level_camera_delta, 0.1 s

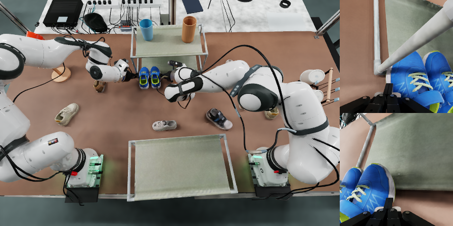R -69 900 621, -55 67 49, 83 52 21, 0. L -239 894 614, 40 78 48, 91 -41 -8, 0. Camera 932, -1 94 35, 100 1 0

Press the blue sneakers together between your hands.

R493501504500500500500 L507502506499499499501
